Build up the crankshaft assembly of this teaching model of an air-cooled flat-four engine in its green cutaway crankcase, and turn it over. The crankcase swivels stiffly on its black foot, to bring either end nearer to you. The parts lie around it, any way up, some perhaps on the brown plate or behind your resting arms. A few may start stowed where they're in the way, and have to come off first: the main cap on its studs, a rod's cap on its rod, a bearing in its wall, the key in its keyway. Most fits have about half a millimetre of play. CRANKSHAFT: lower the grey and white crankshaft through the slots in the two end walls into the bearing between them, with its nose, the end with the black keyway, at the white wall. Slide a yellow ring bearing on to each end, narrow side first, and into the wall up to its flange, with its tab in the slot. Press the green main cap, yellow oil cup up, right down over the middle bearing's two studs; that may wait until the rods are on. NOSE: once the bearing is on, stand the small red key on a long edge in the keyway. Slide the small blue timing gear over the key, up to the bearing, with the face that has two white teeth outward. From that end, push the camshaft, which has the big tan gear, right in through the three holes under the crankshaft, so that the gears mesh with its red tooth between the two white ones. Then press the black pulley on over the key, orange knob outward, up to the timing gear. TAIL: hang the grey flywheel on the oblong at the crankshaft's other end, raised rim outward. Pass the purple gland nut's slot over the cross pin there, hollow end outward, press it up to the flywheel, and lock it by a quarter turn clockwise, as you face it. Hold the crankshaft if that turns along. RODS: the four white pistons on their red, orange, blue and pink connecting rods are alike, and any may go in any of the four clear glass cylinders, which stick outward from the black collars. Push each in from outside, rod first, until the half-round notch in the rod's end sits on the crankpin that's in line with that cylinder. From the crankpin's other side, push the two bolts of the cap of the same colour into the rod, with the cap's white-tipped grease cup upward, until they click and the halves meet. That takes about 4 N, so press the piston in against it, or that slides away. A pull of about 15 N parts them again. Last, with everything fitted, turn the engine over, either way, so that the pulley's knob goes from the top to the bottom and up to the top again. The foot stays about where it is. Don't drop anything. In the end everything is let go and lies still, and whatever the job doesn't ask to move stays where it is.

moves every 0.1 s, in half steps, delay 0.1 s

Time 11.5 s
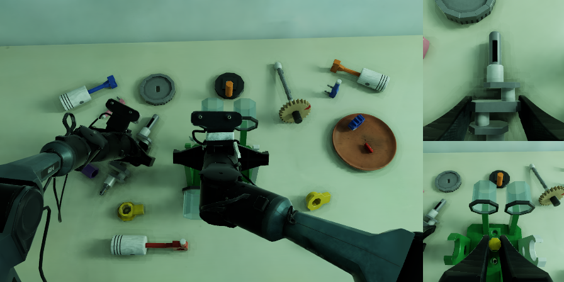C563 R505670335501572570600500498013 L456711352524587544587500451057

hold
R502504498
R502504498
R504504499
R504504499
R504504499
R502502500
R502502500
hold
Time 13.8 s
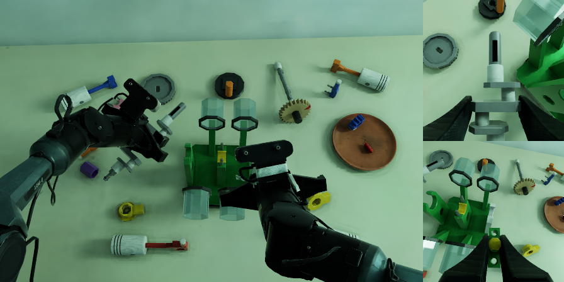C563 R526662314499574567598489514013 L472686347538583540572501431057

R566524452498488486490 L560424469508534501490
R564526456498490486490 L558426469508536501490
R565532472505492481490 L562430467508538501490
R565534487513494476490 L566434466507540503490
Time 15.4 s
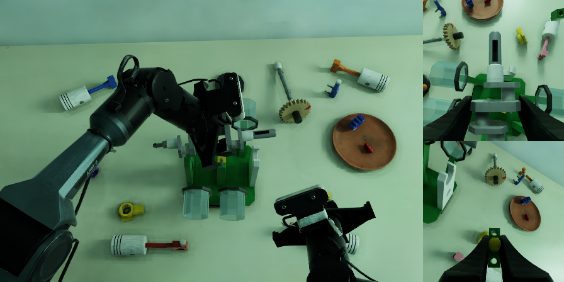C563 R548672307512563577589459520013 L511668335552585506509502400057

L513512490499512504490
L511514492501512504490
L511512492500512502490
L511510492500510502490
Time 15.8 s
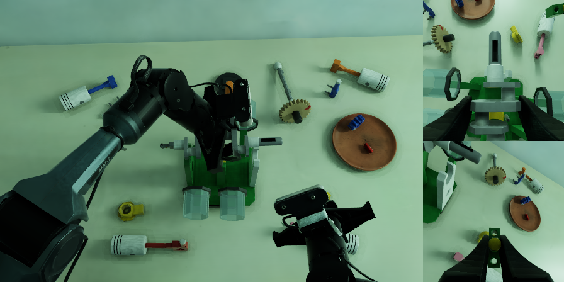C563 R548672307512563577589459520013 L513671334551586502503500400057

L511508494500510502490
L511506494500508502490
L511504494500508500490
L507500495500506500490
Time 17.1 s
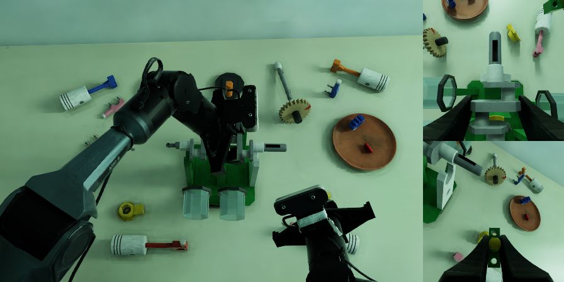C563 R548672307512563577589459520013 L515674333550587499497501400057

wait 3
L502506500
L502512500498500498490
L502516500
L502522498
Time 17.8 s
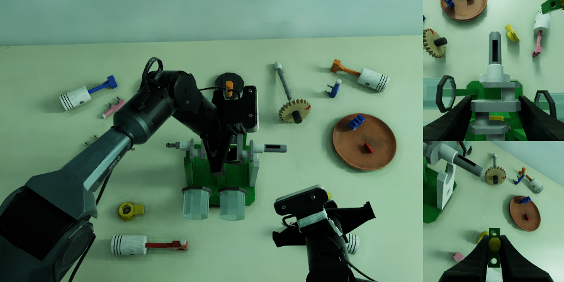C563 R548672307512563577589459520013 L516674333550587499496501400057

L498526500
L498524502
L499520504
L499518504
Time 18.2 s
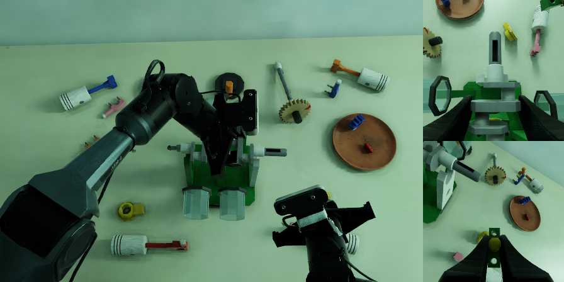C563 R548672307512563577589459520013 L516676332550587497495499400057

L499518504
L499518504
L499522504
L499524504
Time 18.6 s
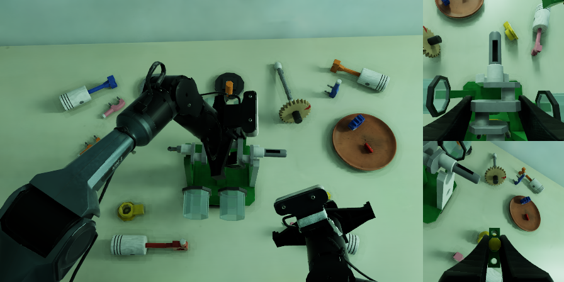C563 R548672307512563577589459520013 L516678332550586497495499400057

L499526504
L499522504
L499516504
L496514503
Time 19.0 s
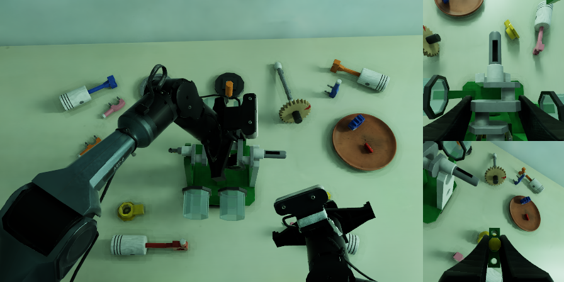C563 R548672307512563577589459520013 L516680332550586497496500400057

L496512503
L496512501
L496510501
L496508501
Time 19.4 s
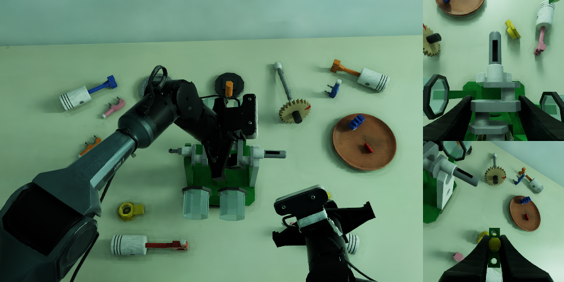C563 R548672307512563577589459520013 L516680333551586498496500400057

L498504500
hold
hold
hold
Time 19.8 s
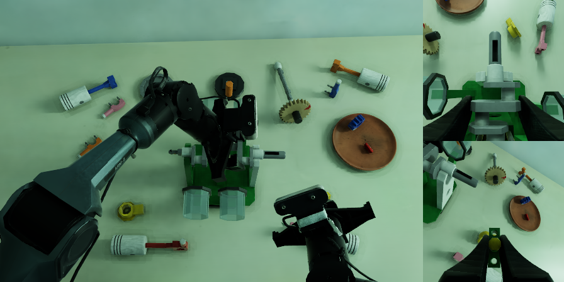C563 R548672307512563577589459520013 L516681333550586498497499400057

hold
L496502501
L494504503
L496504501
L500504498
L504504499
L506502499
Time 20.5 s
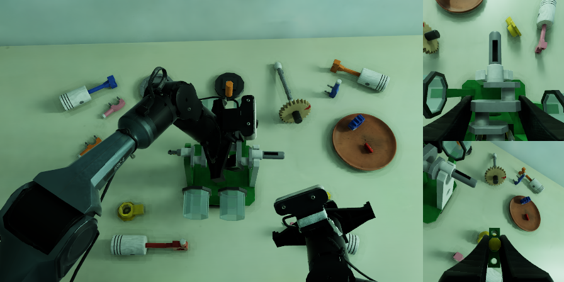C563 R548672307512563577589459520013 L515682333550586498497499400057

L504502501
hold
L502500502
L498500502
hold
L496500501
L500502500
hold
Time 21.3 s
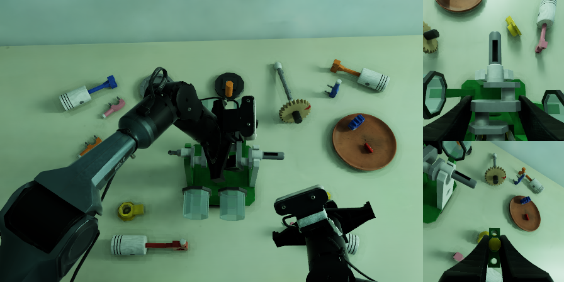C563 R548672307512563577589459520013 L515682333550586497497499400057

L504502499
L506502499
L504502501
hold
L502508502
L500514502
L500512502
L500514502
L500516502
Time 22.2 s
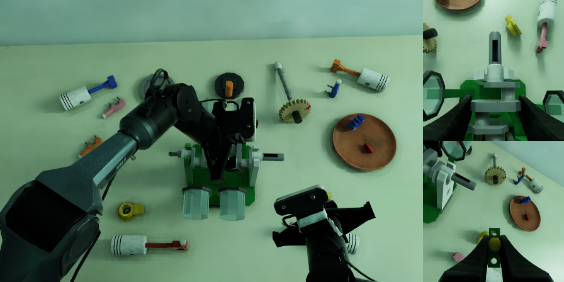C563 R548672307512563577589459520013 L516684332550586497496499400057

L501512504
L501510504
L500506502
L500504502
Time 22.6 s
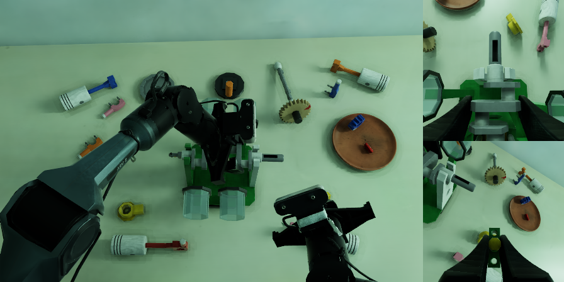C563 R548672307512563577589459520013 L516685333550586497496499400057

hold
hold
hold
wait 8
L500500500500500500514
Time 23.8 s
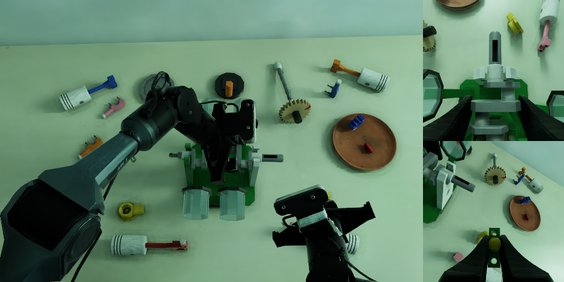C563 R548672307512563577589459520013 L516686333550586497497499400057

L500500500500500500509
L500500500500500500506
hold
hold
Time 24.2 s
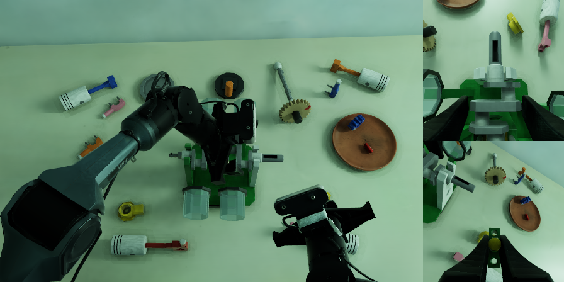C563 R548672307512563577589459520013 L516686333550586497497499400065

hold
R482482505494508513490 L490484499
R465466507487516524490 L482468501
R447448512481520535490 L467450499
R443442512479520537490 L458436500
R445440512481516537490 L436446505496492499500
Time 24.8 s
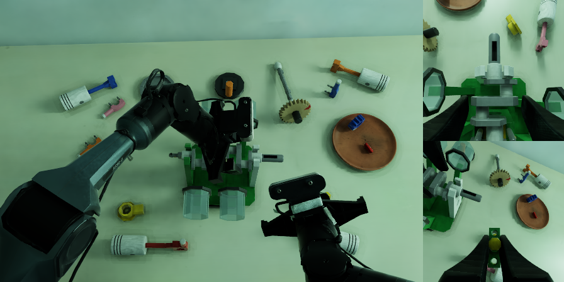C563 R542666309509569572595472515013 L514682333551586498497499400065

R447440512483512535490 L418464508492486497500
R455450509486508530490 L422480507492484497500
R451448513488506528490 L421492499487480494500
R448444518488504530490 L421494495487480492500
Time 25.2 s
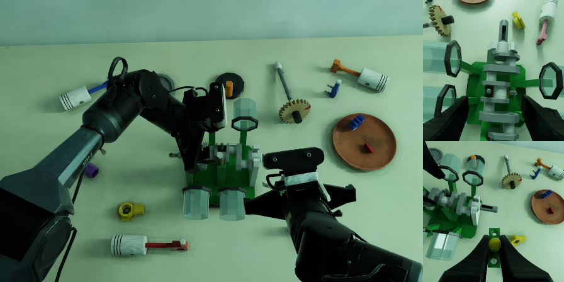C563 R533657311500576565599492509013 L502677335552585500506496400065

R446442520490504530490 L424494493486480490500
R442452531494506527490 L422496495486478490500
R436464544497506523490 L424498493486476490500
R436472548501506518490 L428498490486478490500
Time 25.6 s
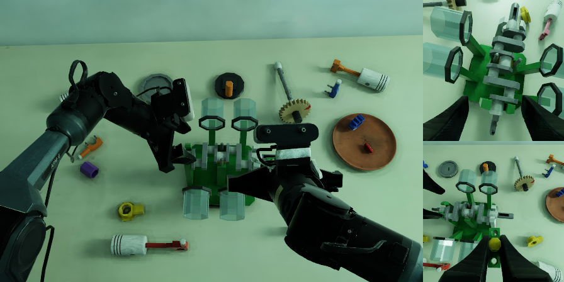C563 R525649315493578562600506505013 L489677336556583501519489402065

R439496553503506510490 L432500490488478488500
R443516555507506503490 L434502491488478488500
R448530558510508499490 L438504491488478488500
R451538556512506496490 L440506490488478488500
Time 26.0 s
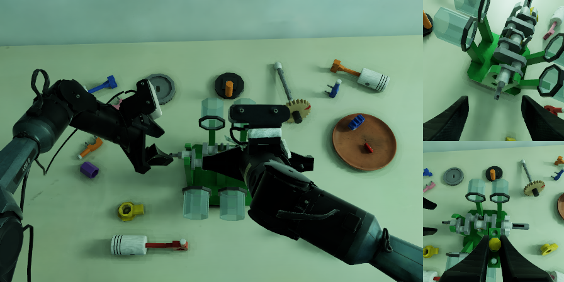C563 R516652323495578562600506501013 L477678335560580505532481407065

R453538551514504496490 L446506490490478487500
R456536543512502498490 L452504491490482489500
R462524534510500501490 L464502491493486491500
R469520523508500503490 L469500492495488491500
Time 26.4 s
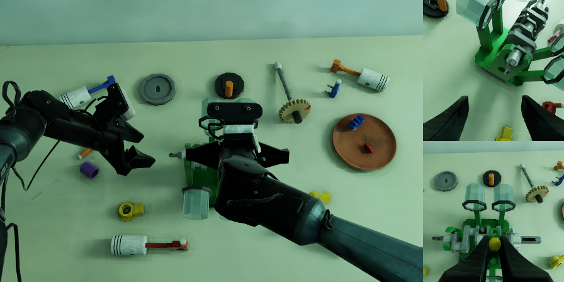C563 R511661330502575566600500497013 L467680335563577509543474413065

R474516516507498503490 L472498490495488491500
R478514513507498505490 L477498491495490493500
R481510511505498505490 L480496491497492492500
R483510507505498503490 L485496492497494494500
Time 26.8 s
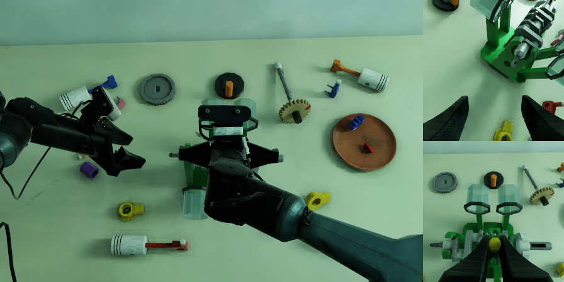C563 R509665333503573568600499496013 L463681334565575511548471418065

R484510504 L487496492497494494500
R486512504 L487496492497494494500
R487512506 L487496492497494494500
R489508506 L489496494497496494500
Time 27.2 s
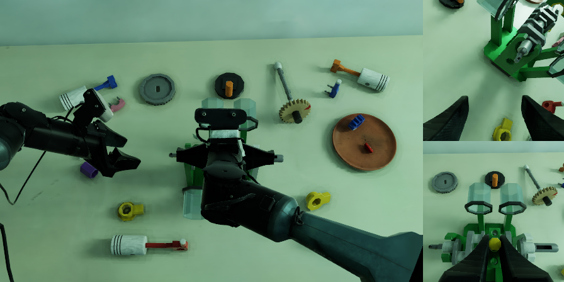C563 R508668333504573569600498496013 L460682334566574513551469420065

R488502504 L495496493
R490498501 L499494492
R492496501 L501494492
R492494501 L501494494
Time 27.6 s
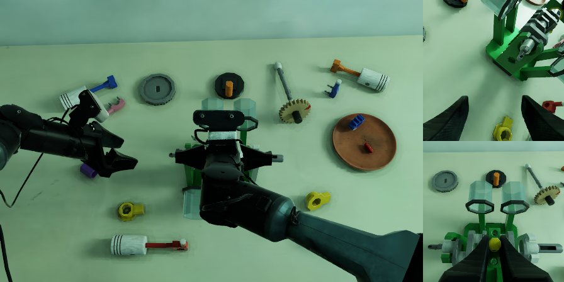C563 R507669334504573569600498496013 L459682334566574514553468421065

R492494501 L501494494
R492494501 L503494493
R494494501 L503494493
R496496501 L501496494
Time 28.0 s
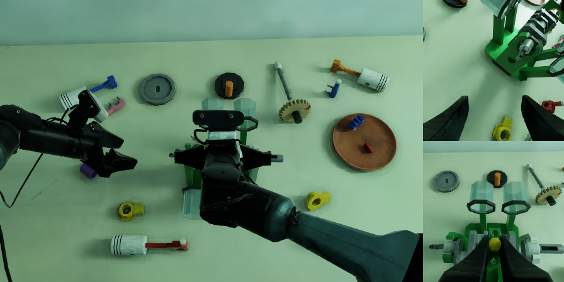C563 R506669334503572569600499497013 L459682333567573514552467421065

R498496500 L501498496
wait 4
R500502502
R498508502502500502490
R498510502
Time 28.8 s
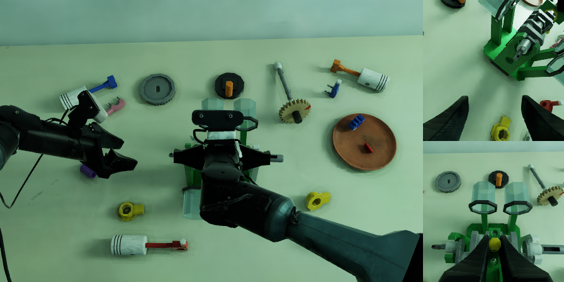C563 R506669334502572569600500498013 L459681333567573513552467421065

R500510502
R498510500
R500512500
R500514500
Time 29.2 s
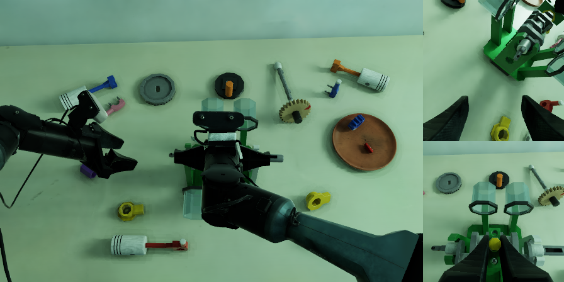C563 R506670334501571570600501497013 L459681333567573513552467421065

R500518500
R500522500
R498522500
R500524500
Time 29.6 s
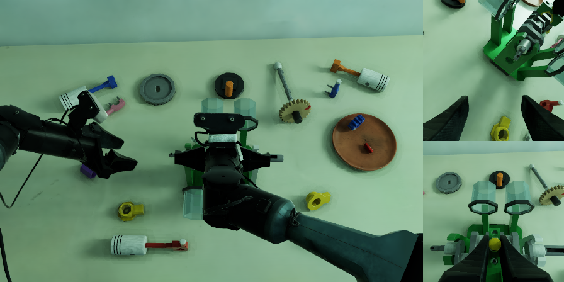C563 R506671334501571570600502497013 L459681333567573513552467421065

R500526500
R498524500
R498526500
R498528500
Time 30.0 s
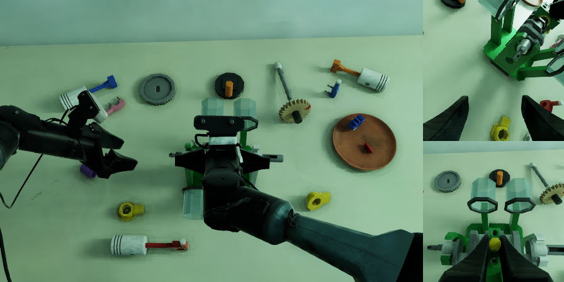C563 R506673334501571570600502497013 L459681333567573513552467421065

R498528500
R498532500
R498530502
R498526500
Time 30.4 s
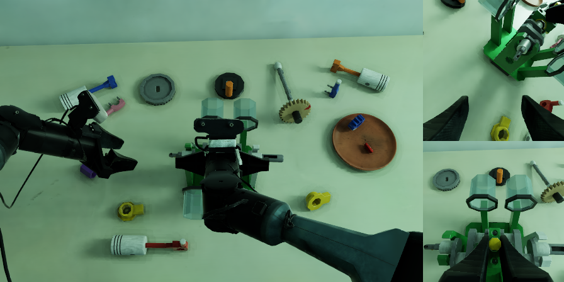C563 R506675334501571570600501497013 L459681333567573513552467421065

R498520500
R498514500
R498512500
R500512500
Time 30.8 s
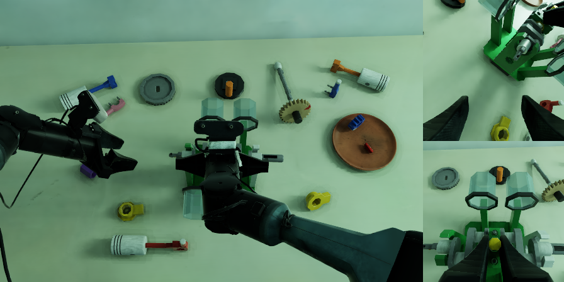C563 R506677334501571570600501497013 L459681333567573513552467421065

R498512500
R500512500
R500508500
hold
hold
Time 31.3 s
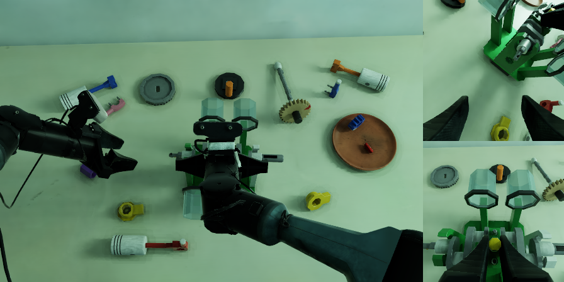C563 R506678334501571570600500498013 L459681333567573513552467421065

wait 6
R500502500500500500514
R500502500500500500509
R500500500500500500505
R504498501
R506498501
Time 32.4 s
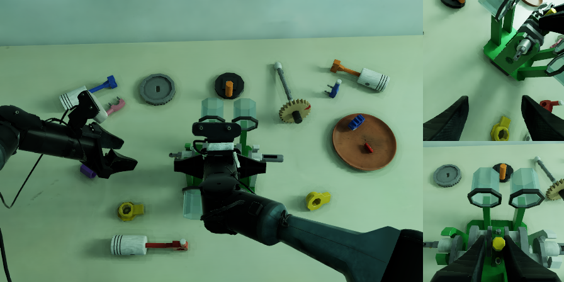C563 R505679334500572570600502499022 L459681333567573513552467421065

R504498501
R504498501
R505486491 L497514482502510512480
R503476481 L497530462505520523480
R502464469 L491540451507528533488
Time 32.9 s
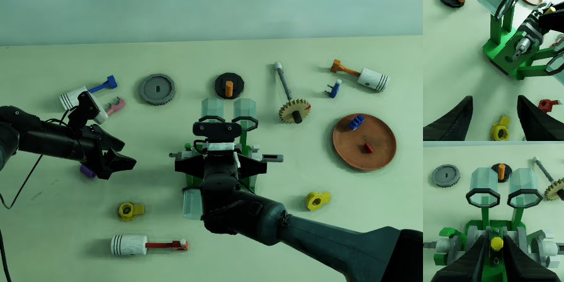C563 R506678334501572570600501498021 L459682331566574512551468420051

R498454460 L486546447510534539500
R516458457494504499500 L481542452512534539500
R536462458490510497500 L477540455512536539500
R557476463481516495500 L476536461514536538500
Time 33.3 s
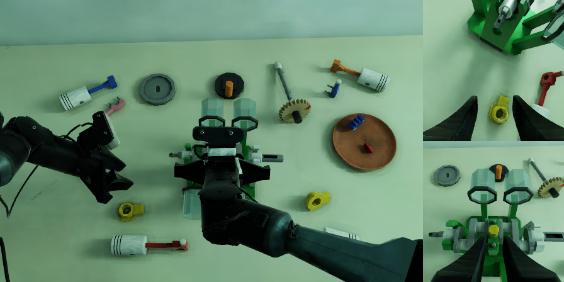C563 R507673328503572569600500496021 L457688322553584505541479411044

R566488468477520493500 L475534465513534534500
R551496478481516495500 L479524479512524527500
R529496488490508497500 L479524481512526525500
R511494494 L479524481512528527500
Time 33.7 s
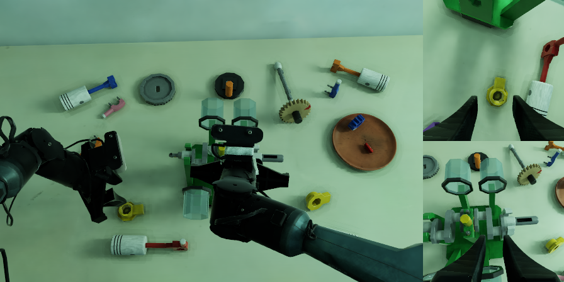C563 R516671324512579561599495487021 L455692316540592501528490404044

R504492497 L482520484511524523500
R502494498 L487522492509518517500
R502494498 L492524499508514511500
R502494498 L496524501507512509500
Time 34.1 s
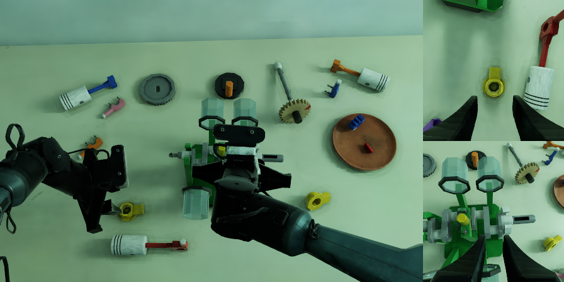C563 R516671324512579560599495487021 L453695312531595501517495402044

R502496498 L496524503505510509500
L496526501503510510500
L496526501503508510500
L496528499503508508500
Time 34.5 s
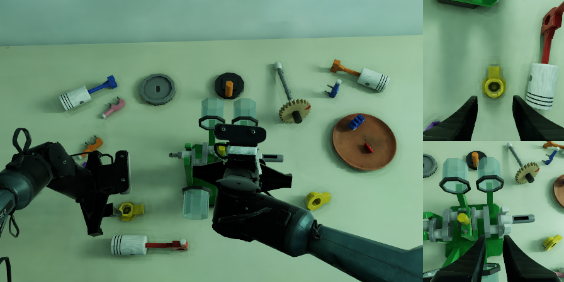C563 R516670323512579560599496487021 L453697312528596502513498401044

L496524501503508508500
L496518503501506506500
L496512503501504504500
L496510503
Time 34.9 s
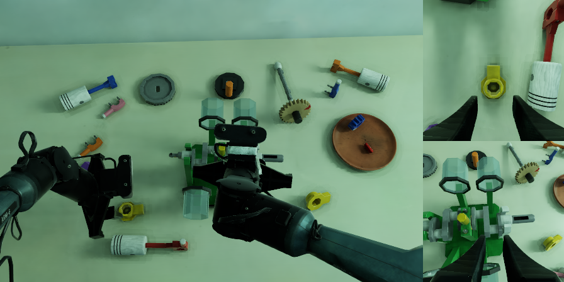C563 R516670323512579560599496487021 L453699312527596502511499401044

L496510503
L496510503
L496508503
L498506500
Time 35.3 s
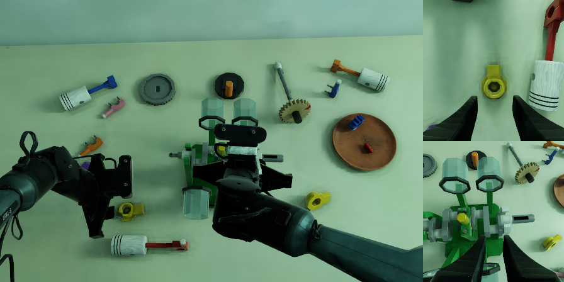C563 R516670323512579560599496487021 L452700312526597502511499401044

hold
hold
hold
hold
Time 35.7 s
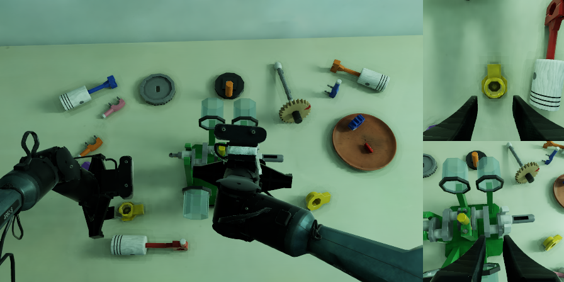C563 R516670323512579560599496487021 L452701312525597502510500400044

L504516501
L508530503500498502500
L510534503
L511530505
L509522505
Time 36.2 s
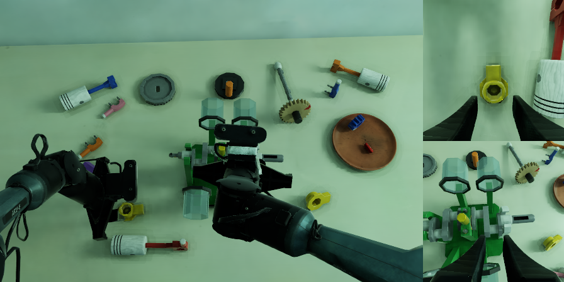C563 R516670323512579560599496487021 L453705312524597502509500400044

L509518505
L508516503
L508512503
L508512503
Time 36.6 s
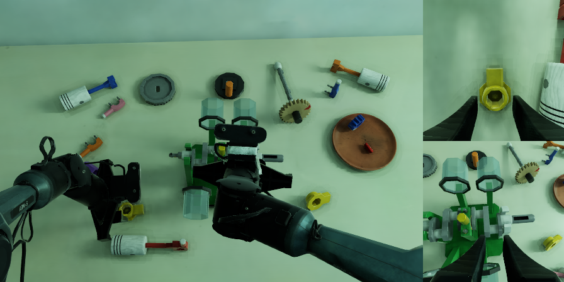C563 R516670323512579560599496487021 L454709312523597502509500400044

L508512503
L506512501
L506506501
L504502501
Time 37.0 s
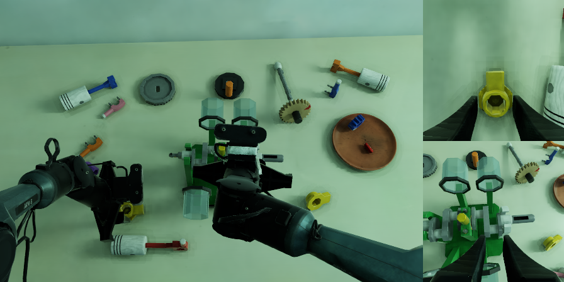C563 R516670323512579560599496487021 L454711312524597502509500400044

L504500501
hold
L504498501500496498484
L504498501500496498484
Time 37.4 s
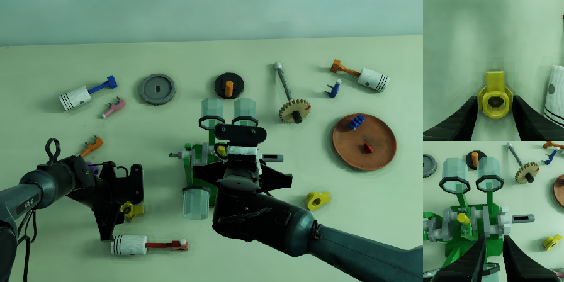C563 R516670323512579560599496487021 L454711312524597502509500400040

L502498502500496498492
hold
hold
hold
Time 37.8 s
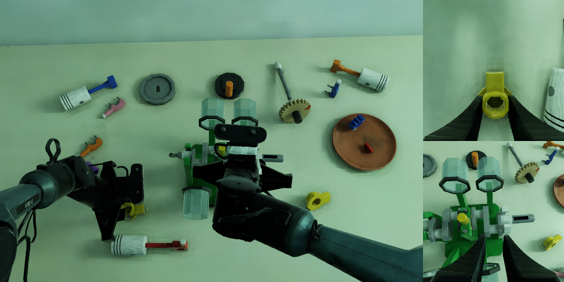C563 R516670323512579560599496487021 L455711313524597502510500401032

L500500500500500500468
hold
hold
hold
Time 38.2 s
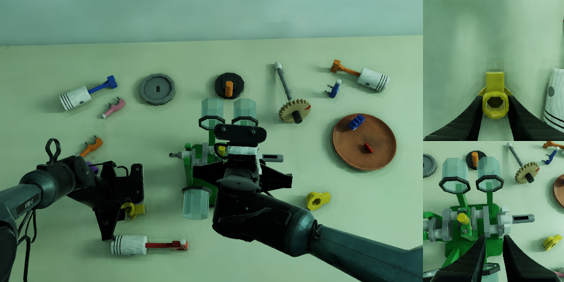C563 R516670323512579560599496487021 L455711313524597502510500401031

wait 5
R497484482496494515500 L502474500
R495470464492488527500 L506446499499498496490
R490462457491484536500 L517424493503496490490
R484462458493484535500 L529414488503494481490
R485468464494484531500 L533420487501492480490
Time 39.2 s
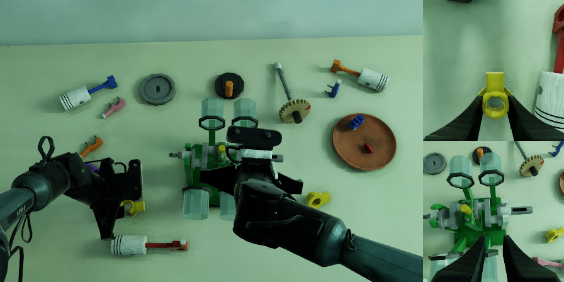C563 R517666318499582557599508490021 L456704312527596504512500401031

R485468466496486531500 L540422484500490474490
R487466464496486531500 L548422481502490469490
R485464466498486531500 L548422483504492469490
R487462466499486533500 L550422481505492467490
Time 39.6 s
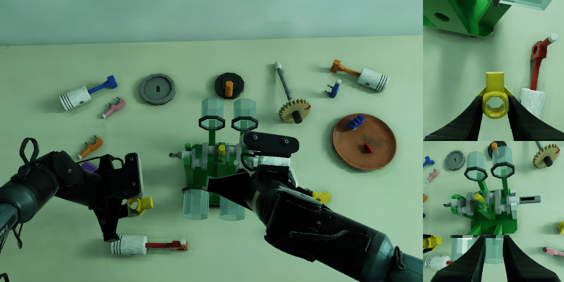C563 R517660312482582554597524496021 L463692310540591507518500402031

R487458466501484534500 L549422475505494465490
R487460467503486532500 L547430475503496467490
R487458467505486534500 L549428477503498467490
R487454467505488534500 L553426478505500467490
